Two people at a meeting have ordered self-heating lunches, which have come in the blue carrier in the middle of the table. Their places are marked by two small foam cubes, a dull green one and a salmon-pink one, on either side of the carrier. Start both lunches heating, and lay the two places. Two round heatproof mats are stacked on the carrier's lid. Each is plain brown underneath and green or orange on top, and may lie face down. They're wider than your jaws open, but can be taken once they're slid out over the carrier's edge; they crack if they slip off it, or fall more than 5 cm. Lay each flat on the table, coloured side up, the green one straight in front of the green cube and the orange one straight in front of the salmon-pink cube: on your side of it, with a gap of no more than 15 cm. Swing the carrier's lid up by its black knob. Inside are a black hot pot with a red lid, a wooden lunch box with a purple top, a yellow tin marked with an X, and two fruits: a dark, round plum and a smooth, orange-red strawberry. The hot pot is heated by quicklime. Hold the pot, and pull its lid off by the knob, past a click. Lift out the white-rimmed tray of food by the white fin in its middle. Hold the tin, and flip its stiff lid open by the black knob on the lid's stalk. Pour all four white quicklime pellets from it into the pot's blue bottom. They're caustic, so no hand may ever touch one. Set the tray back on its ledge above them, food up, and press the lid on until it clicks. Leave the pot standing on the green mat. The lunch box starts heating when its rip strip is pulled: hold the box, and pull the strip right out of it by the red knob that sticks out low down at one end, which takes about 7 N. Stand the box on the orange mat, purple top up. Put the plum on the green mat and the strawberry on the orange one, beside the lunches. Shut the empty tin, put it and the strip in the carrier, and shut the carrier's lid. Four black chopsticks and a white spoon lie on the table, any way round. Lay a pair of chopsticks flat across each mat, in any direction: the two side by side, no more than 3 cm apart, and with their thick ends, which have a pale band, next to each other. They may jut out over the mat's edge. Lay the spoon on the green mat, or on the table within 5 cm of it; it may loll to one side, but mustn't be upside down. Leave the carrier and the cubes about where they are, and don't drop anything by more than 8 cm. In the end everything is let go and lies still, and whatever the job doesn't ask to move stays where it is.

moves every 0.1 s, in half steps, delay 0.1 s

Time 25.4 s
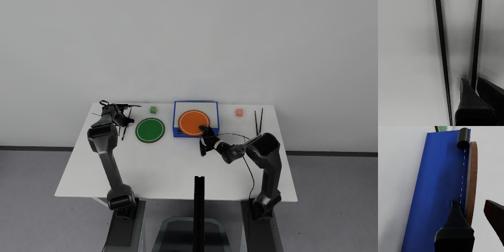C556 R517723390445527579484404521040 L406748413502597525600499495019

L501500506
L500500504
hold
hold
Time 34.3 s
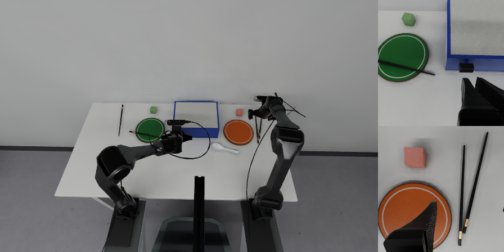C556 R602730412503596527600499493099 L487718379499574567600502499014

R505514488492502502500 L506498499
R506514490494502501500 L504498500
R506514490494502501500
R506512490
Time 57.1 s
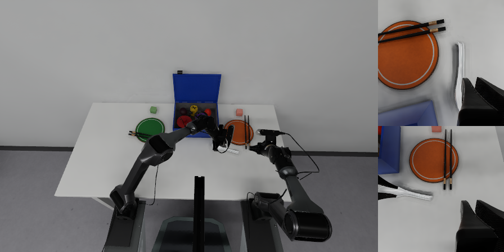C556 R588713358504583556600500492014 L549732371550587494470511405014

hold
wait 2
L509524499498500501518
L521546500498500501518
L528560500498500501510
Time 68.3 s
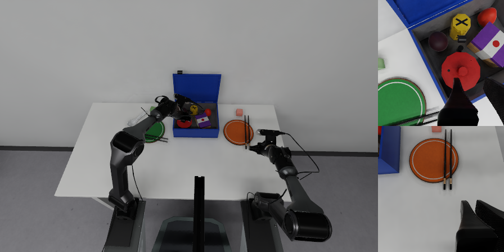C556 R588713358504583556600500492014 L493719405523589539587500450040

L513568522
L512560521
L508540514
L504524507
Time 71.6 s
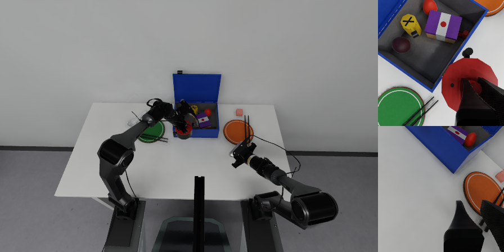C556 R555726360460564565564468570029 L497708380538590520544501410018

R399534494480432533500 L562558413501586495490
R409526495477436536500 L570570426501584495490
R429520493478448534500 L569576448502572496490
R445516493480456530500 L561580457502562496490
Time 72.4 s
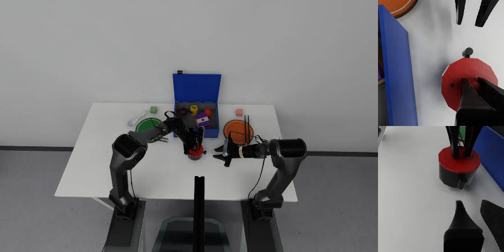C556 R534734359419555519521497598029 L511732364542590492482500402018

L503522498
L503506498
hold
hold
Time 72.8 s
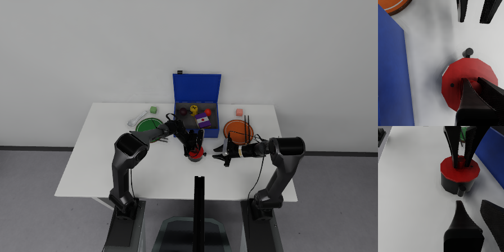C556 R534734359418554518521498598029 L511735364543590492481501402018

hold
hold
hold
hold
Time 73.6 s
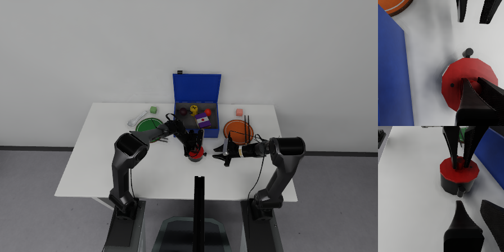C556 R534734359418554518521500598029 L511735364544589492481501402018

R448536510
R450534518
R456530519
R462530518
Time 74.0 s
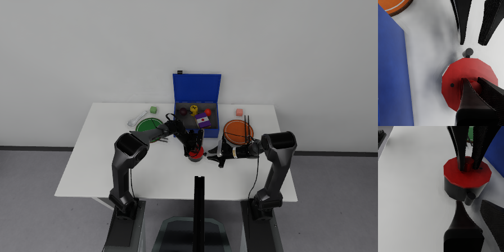C556 R525739360416553516520501598029 L511735364544589492481501402018

R476520514
R488512512
R497506506
R499504505
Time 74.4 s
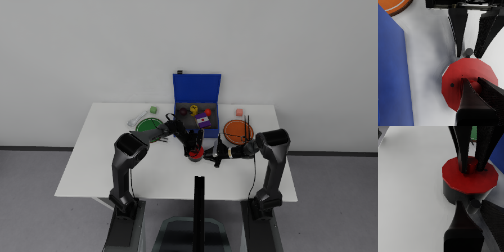C556 R522741361417552517520501598029 L511735364544589492481501402018

R499504505
R498504504
R499504503
hold
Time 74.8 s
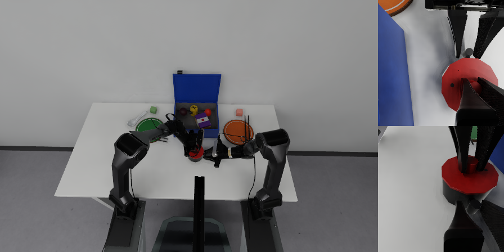C556 R522742361417553518520499598029 L511735364544589492481501402018

hold
hold
hold
R500500500500500500470
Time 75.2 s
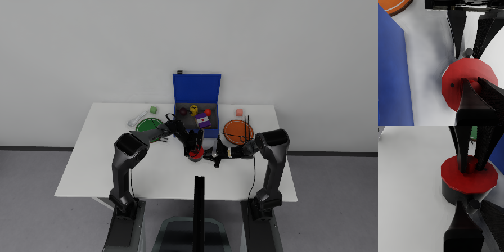C556 R522742361417554518520499598029 L511735364544589492481501402018

R500500500500500500470
R500500500500500500484
R500500500500500500488
R500500500500500500488
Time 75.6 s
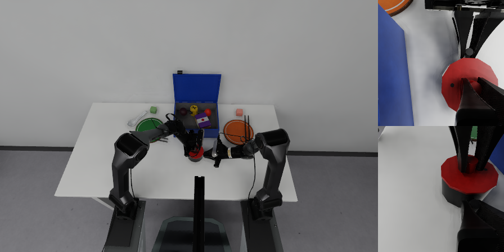C556 R522742361417554518520499598013 L511735364544589492481500402018

R500500500500500500488
L500492500
L500482500
L500474500
L500466500
L501458502
L503450501
R503504501 L503440501
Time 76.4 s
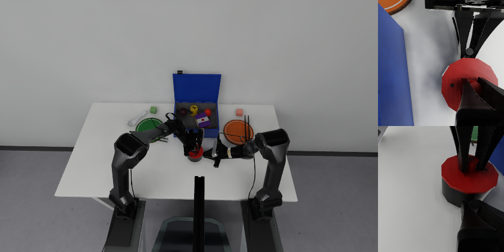C556 R521741361416552518520499598013 L510733364542590491481499402018

R505506501 L505432501
R505508501 L508438502
R502504499 L506454503
L500482500
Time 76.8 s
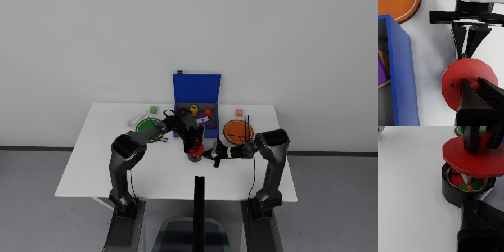C556 R522742361417554518520499598013 L511725364545589492482501402018

L499492498
L499492498
L499492498
L499492498
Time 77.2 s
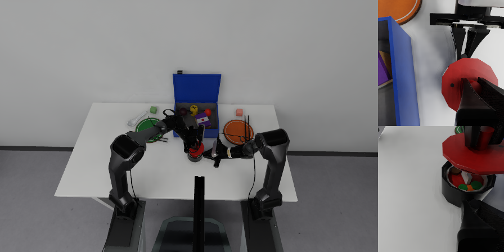C556 R522742361417554518520499598013 L511725364544589492482500402018

L500494500
L502496499
hold
hold
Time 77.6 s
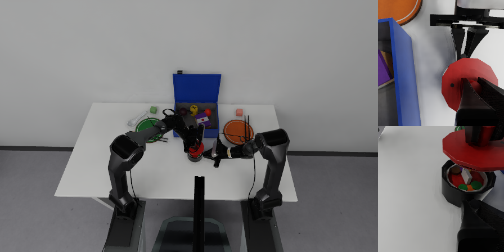C556 R522742361417554518520499598013 L511724364544589492481501402018

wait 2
L490504467499506503490
L478508434499510503490
L463512394499518503490
L456514373500524500490
L455524368502528499490
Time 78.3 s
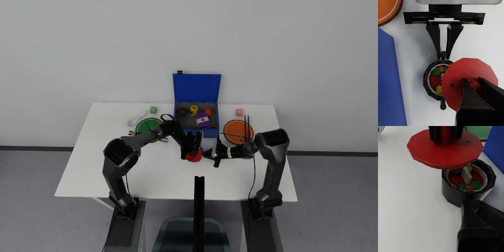C556 R522742361417554518520499598013 L506725349541590487473499404018

L457534372501528497490
L469564407501522497490
L480586442501514497490
L493586476503506498490
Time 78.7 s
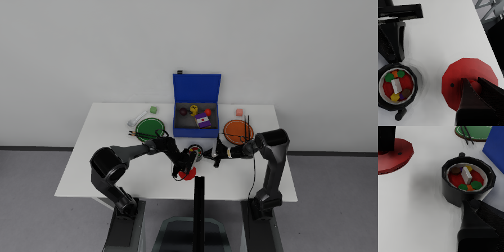C556 R522742361417554518520499598013 L500732331540590481459499409018

L499580494
L500562500
L498550501
L496534498
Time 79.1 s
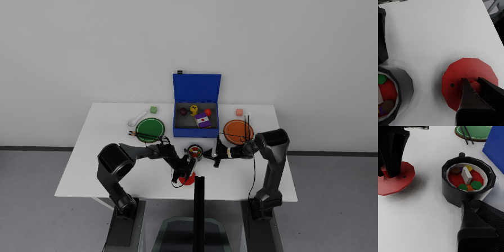C556 R522742361417554518520499598013 L500742331541589483459501409018

L495524499
L494516497
L494514497
L493514495
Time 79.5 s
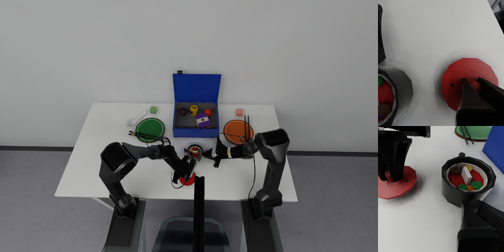C556 R522742361417554518520499598013 L501743331542589483459502409018

L493514495
L494512497
L497506499
hold
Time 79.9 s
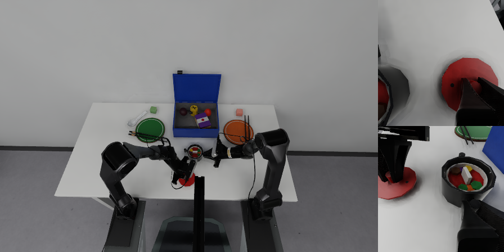C556 R522742361417554518520499598013 L500744331541590482459501409018

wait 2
R500500500500500500518 L500500500500500500519
R500500500500500500518 L500500500500500500519
R500500500500500500514 L500500500500500500516
hold
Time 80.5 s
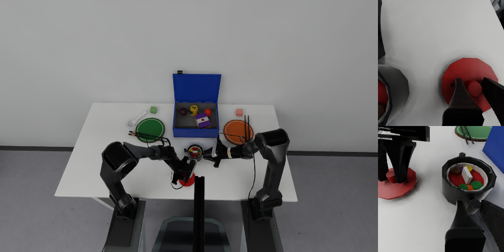C556 R522742361417554518520499598029 L500745331541590482459501409035

hold
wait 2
L490466503
L480432509
R511470498 L481410539503486501500
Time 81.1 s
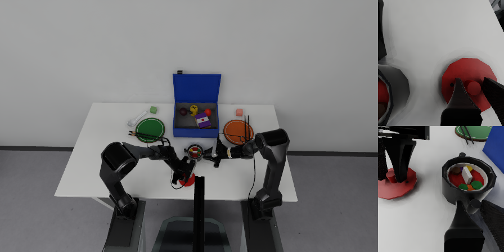C556 R522742361417554518520499598029 L499741331541590483459501409036

R519442496 L486406566505472501500
R520426498515502489500 L496416609509448499500
R514428501528506477500 L505426639512432500500
R504452502544508460500 L510432659512422497500
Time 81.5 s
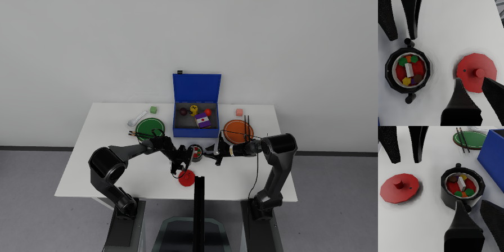C556 R524732361420555522521491597029 L498728346543590496480505402036

R495470503552512451500 L512436667513418495500
R490482511550512443500 L512446671511418491500
R489484516545512439500 L513452676511418487500
R487484517528510437500 L512466678509420483500
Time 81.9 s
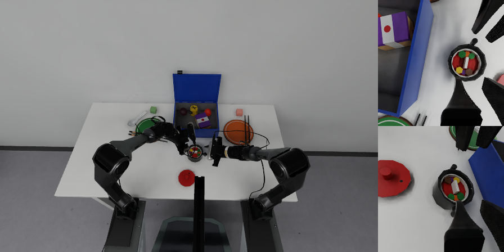C556 R522729361439568541516459590029 L501720372542589520525510404036

R483478519515510438500 L511476681508420482500
R482474517492514447500 L511490681507422480500
R481476511472514452500 L510496680507424477500
R480486498448510466500 L509498666508432474500
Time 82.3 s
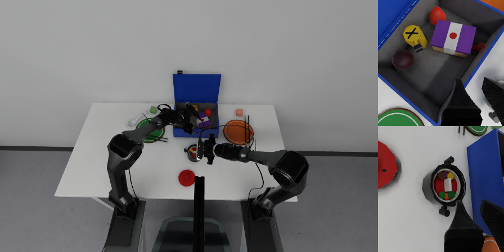C556 R518725364466582546507454588029 L503720400537585539563508423036

R481492491436506475500 L508496653510438473500
R481492488437500488500 L506492624512452477500
R488492491441498495500 L505488599511462480500
R491492493454496501500 L501484562511478487500
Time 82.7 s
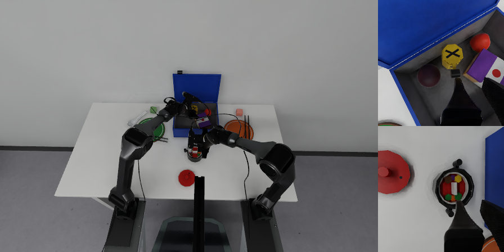C556 R514724364475596517505484599029 L505723421532579551584501446036

R494490494464496505500 L500482535509488492500
R495490496479498503500 L499480519507496496500
R499492498488498503500 L499480514508498498500
R500492500 L499480514508498498500
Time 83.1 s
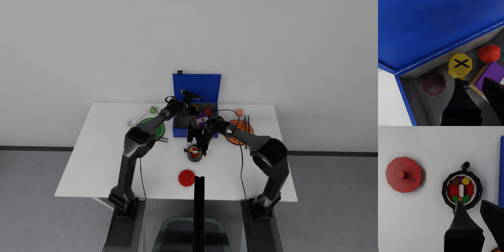C556 R513724363474596502504499600029 L505723423532578554586500449036

R501492502 L498480513506498499500
R501492502 L499482510
R501492502 L500488507
R501494502 L499494503
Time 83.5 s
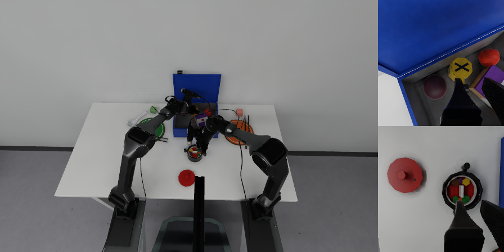C556 R513724363473596501504500600029 L505721425532577556586500450036

L498496501
hold
hold
hold
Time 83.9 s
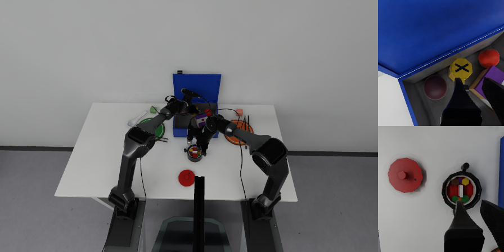C556 R513723363473596501504500600029 L505721425532577556586501450036

R494526501502500499493 L507522517500500500519
R487552501502498499493 L515546530500502500519
R484566500 L517562537500502500510
R484570500 L516568535
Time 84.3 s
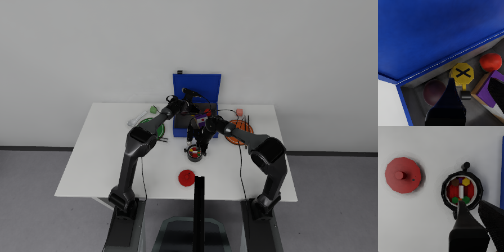C556 R513728364474596500504501600023 L507725429532576557586501450054

R485558497 L515560530
R486548496 L518550527
R486540496 L512532516
R486540496 L507520508
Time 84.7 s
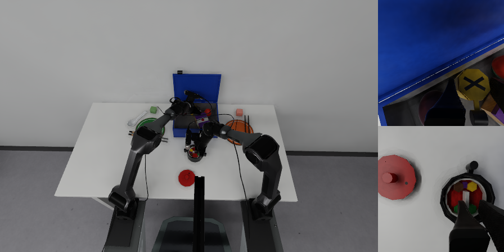C556 R511736364474596500504501600023 L509733433532576556586501450054

R490528494 L504510502
R494518494 L503506501
R497510495 L502508499
R497508495 L502508499
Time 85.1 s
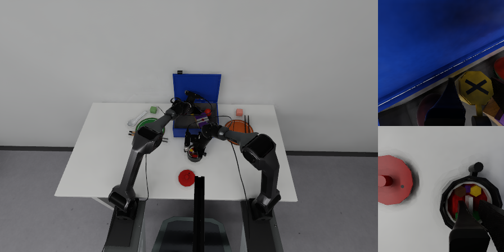C556 R510739364474596501504500600023 L509734433532576556586501450054

R499508494 L502506499
R499506494 L502504499
R497506495
R498504497
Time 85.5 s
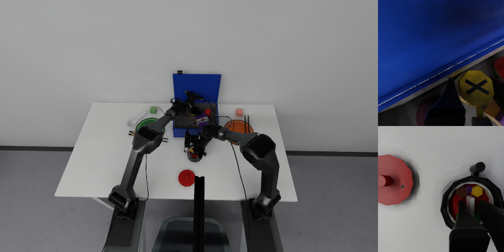C556 R510740364474596501503500600023 L509734433532576556586501449054

hold
hold
hold
hold
R500500500500500500477 L500500500500500500474
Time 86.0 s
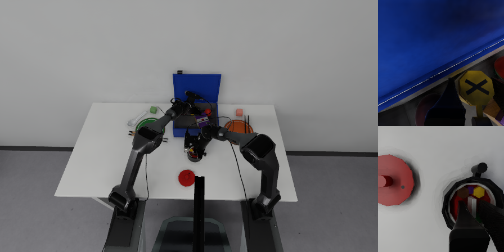C556 R510740364474596501503500600023 L509734433532576556586501449054

R500500500500500500477 L500500500500500500474
R500500500500500500491 L500500500500500500485
R500500500500500500495 L500500500500500500486
R500500500500500500495 L500500500500500500486
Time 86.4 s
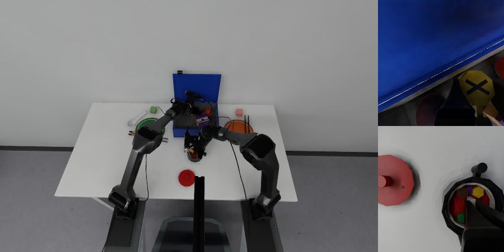C556 R510740364474596501503500600005 L509734433532576556586501449043

R500500500500500500495 L500500500500500500486
R502466499 L500466500
R502432499 L499434498
R531412486498504501495 L498402497
R559402477501506502495 L497380495
R601430462502512499495 L485388479
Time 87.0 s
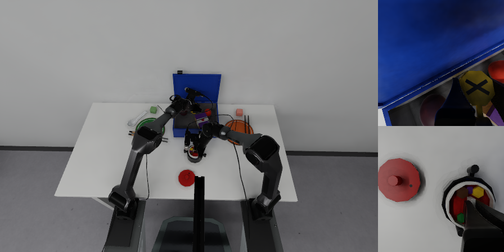C556 R512730361472596501504500600006 L510724434532576556586501449043

R632462453501518497495 L473408458
R644506448500522496495 L457444430
R639534449501522497495 L446472411
R612558462504520500495 L436484394500498500490
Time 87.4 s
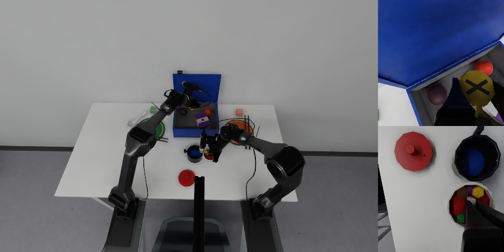C556 R534729352475597501515503599006 L504712424532577555586501449043

R583570475505518501495 L429484386
R544568493506512503495 L425478379503496498490
R518560503506506503495 L421476377
R503546510 L418490376
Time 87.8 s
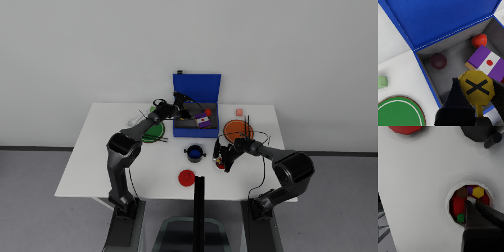C556 R544740347474597504521501598006 L492710404532577555587500450043

R501538509 L418506376502496499490
R502522508 L421536382
R501510506 L424556387502496499490
R503502505 L427576395502494499490
